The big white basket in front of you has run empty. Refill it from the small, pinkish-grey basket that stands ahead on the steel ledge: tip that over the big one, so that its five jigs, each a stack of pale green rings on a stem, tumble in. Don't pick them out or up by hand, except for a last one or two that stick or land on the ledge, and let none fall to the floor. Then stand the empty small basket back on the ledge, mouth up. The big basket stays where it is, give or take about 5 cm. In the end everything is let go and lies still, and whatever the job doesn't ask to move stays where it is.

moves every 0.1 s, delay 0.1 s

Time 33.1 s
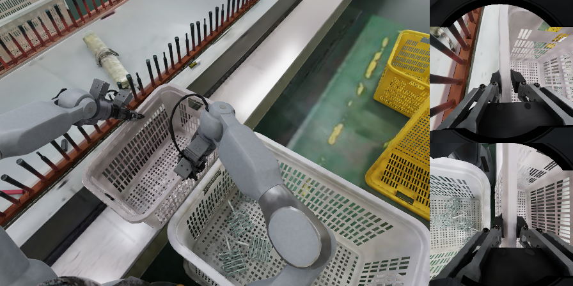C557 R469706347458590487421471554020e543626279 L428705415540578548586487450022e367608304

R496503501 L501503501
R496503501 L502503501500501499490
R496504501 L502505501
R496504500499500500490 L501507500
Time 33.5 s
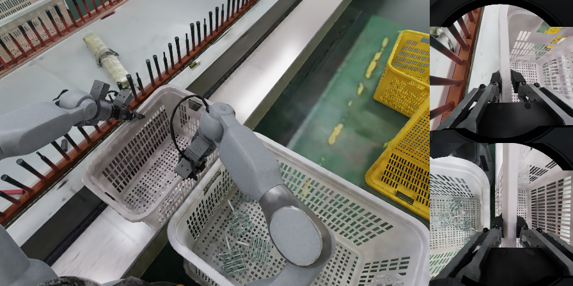C557 R469707348457590487421470554020e543628280 L428706416541577549586487450022e367609305

R497504500 L500507498
R497503499 L500507497
R497503499 L500507497
R497503499 L500507497
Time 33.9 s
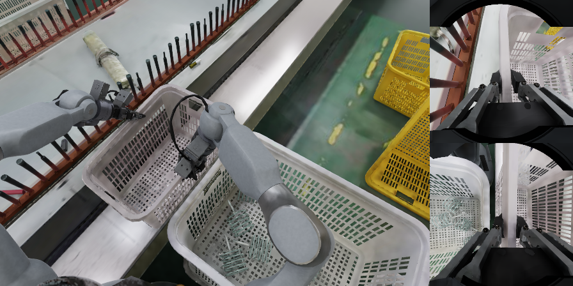C557 R469707349458590487422471555020e543628280 L428706417541576549585486450022e367609305

R497503499 L500507497
R497503498 L500507496
R497503498 L500507496
R497503499 L500507496
R497503499 L500507496
R497503498499499501540 L500507496498500501540
R497503498499499501540 L500507496498500501540
R497502499500500501539 L499505498499500501537
R499502500500500500519 L499500500500500501518
R501502499499500500507 L499499500500500501506
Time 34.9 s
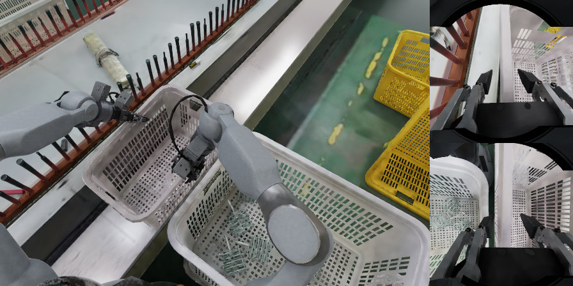C557 R467708348457589487421470554063e543628281 L428708416541577548585485450062e367609306

R501503498
R501503499
R501503499
R501503499
R504488496502500503500 L495485495
R508474494504500506500 L492471488
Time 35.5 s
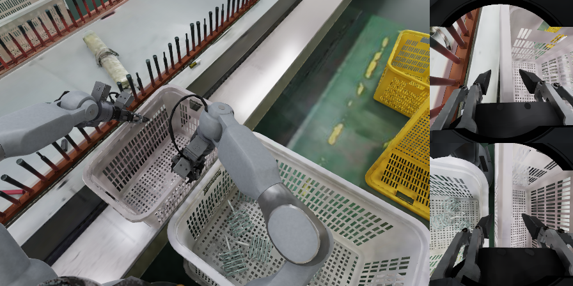C557 R468706348456589487422469554064e545628278 L428706415541578547586486450063e366608303

R512464493506500508500 L491464485
R513465491506500508500 L490467483
R515468488506500508500 L489469482
R517469487506499508500 L490469482
